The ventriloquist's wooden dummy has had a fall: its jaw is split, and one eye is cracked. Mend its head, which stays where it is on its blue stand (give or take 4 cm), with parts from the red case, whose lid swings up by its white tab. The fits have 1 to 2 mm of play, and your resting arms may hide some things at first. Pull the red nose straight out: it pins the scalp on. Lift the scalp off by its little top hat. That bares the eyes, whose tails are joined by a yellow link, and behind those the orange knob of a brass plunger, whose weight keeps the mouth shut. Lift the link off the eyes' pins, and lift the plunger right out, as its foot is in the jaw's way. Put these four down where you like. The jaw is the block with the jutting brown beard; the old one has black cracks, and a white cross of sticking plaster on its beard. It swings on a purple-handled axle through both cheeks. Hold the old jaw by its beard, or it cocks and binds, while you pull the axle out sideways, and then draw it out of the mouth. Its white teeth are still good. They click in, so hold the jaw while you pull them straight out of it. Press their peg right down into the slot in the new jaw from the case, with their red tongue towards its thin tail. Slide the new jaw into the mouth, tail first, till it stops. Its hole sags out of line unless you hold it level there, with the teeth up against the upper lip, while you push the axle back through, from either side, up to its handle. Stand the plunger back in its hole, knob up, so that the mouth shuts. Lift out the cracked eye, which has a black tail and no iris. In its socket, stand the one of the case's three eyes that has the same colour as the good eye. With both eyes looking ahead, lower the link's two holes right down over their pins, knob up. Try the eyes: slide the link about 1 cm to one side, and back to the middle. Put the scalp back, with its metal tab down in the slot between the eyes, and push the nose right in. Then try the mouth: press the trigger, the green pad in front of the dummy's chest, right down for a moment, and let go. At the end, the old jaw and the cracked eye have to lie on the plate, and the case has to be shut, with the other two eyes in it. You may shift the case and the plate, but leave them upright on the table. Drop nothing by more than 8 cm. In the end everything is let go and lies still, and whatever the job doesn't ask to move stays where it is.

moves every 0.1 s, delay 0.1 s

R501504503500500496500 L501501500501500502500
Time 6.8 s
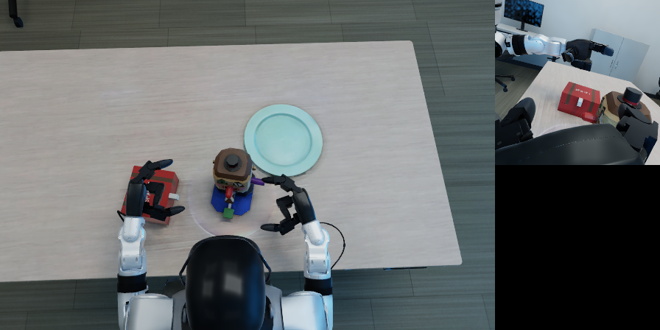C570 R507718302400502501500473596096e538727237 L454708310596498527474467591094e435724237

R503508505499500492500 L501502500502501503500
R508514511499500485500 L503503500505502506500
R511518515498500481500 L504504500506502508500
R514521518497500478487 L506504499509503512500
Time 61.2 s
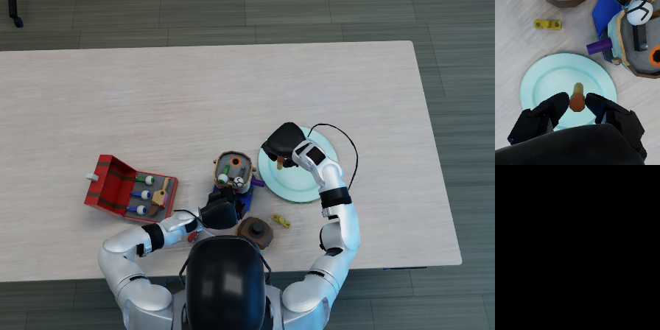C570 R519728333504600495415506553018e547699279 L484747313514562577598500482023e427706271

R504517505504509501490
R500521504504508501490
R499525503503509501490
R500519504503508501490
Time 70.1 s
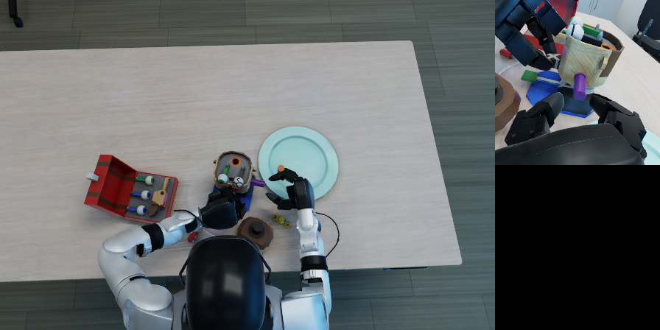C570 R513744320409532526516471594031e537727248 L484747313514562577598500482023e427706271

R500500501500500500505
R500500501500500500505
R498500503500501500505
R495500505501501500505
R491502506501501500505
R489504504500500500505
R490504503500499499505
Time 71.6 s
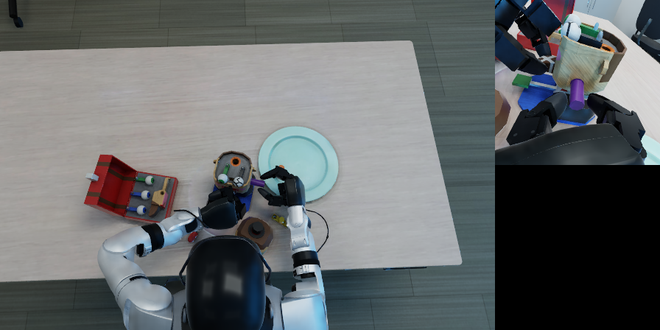C570 R507745323409532527517471594016e534727250 L484747313514562577598500482023e427706271

R498500500500499500487
R498500500500500500487
R498500500500500500487
R500501500
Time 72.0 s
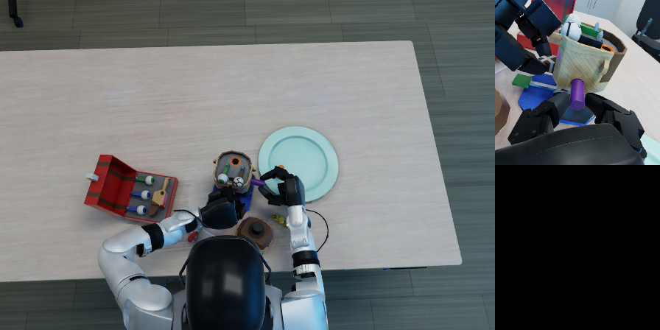C570 R507745323409532527517471594016e534727251 L484747313514562577598500482023e427706271

R501502500
hold
hold
hold
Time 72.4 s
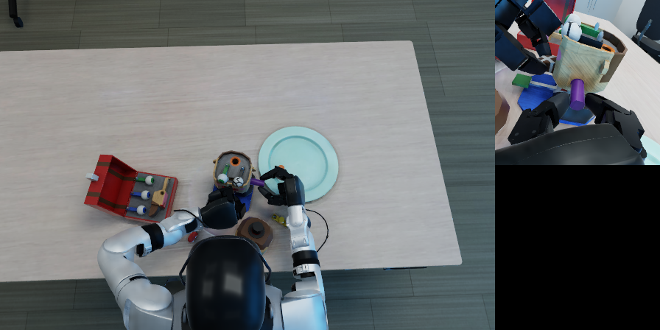C570 R507745323409532527517470594016e534727251 L484747313514562577598500482023e427706271

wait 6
R502500499
R503499498
R505499497
R508500498
R509501499
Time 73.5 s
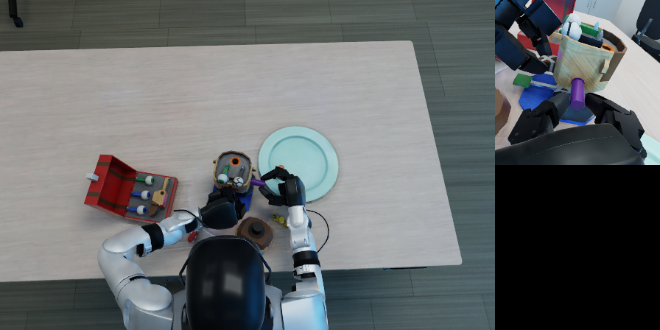C570 R508745323409532527517471594016e534727250 L484747313514562577598500482023e427706271

R510502500
R511503501
R512504502
R514504502
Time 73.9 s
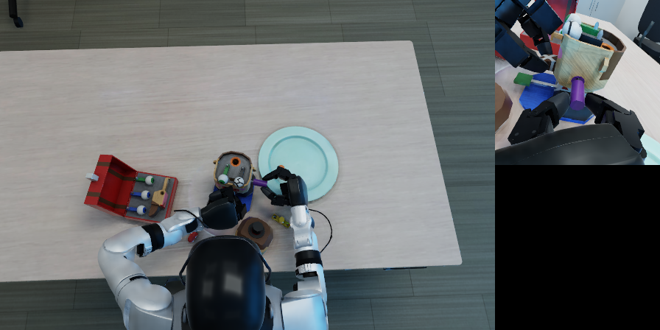C570 R509745323408531524515470594016e535727251 L484747313515562577598500481023e428706271

R517505502499503498490 L498500501
R500500500500500500490 L498500501
R500500500 L498500501
L498500502
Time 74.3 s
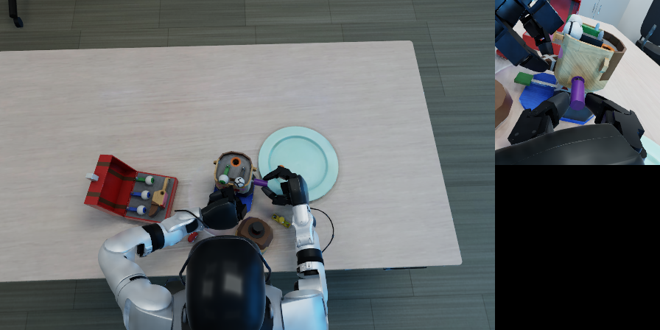C570 R509745323408530523514470594016e535727252 L485747313515562577598500481023e428706271

L498500501
L498500501
R501500500 L499501501
R501500499 L500503501
L501503501
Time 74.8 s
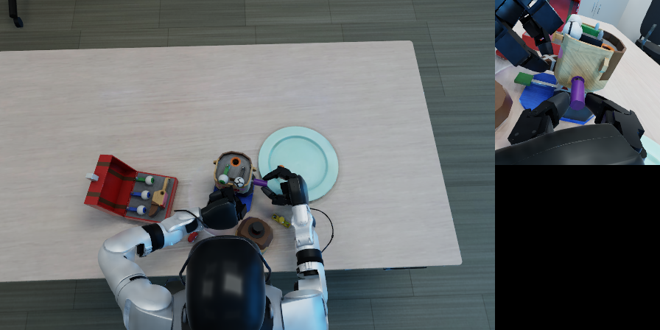C570 R509745323408530524514470594016e535727252 L484747313515562577598500481023e428706271

L501502501
L500502500
L500502500
L500502500
L500502500
L500502500
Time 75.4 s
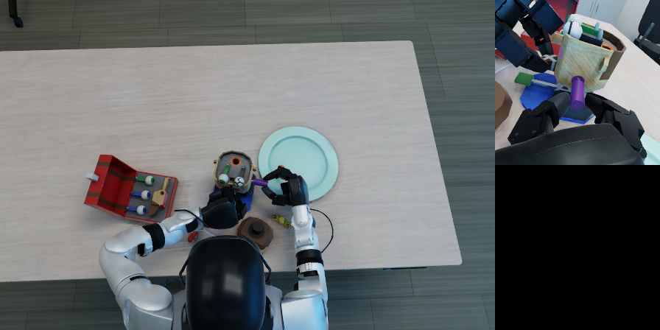C570 R509745323408530525515470594016e535727251 L485748314515561577598499481023e428706271

hold
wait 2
L500501498
L500501497
L501501497
